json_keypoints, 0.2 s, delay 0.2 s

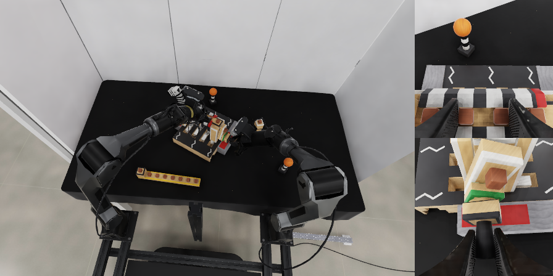R 309 -134 90, 32 55 -77, 86 -52 -1, 17. L 400 6 167, 62 -35 -70, -49 -87 1, 45. Camera -158 -24 922, 50 0 -87, 3 -100 2
{"right": {"points": [270.2, -200.8, 181.5, 293.2, -124.6, 89.8, 324.8, -143.8, 89.3]}, "left": {"points": [325.7, 48.7, 251.3, 384.1, -22.0, 167.4, 415.6, 34.3, 166.6]}}

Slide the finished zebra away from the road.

{"right": {"points": [275.3, -210.5, 184.7, 292.4, -131.1, 92.6, 337.3, -158.1, 92.5]}, "left": {"points": [325.8, 48.8, 251.3, 395.0, -2.4, 167.1, 404.8, 15.0, 166.9]}}
